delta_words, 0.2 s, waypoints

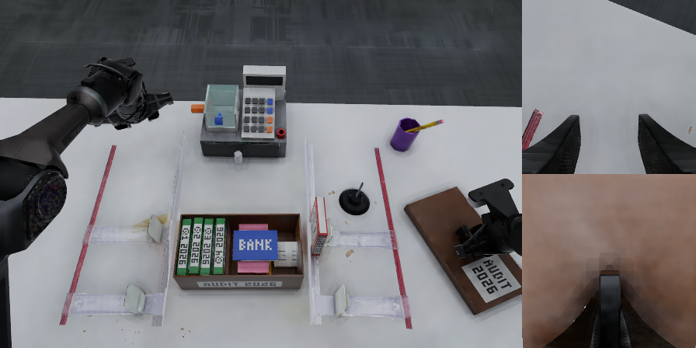R 402 656 267, -10 96 25, 93 1 36, 12. L -271 613 537, -18 89 41, 92 0 39, 40. Camera 692, 0 84 54, 100 0 0

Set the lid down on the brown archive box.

R tipaway 0 close 11 L left 2 down 2 away 1 tipaway 0 close 1
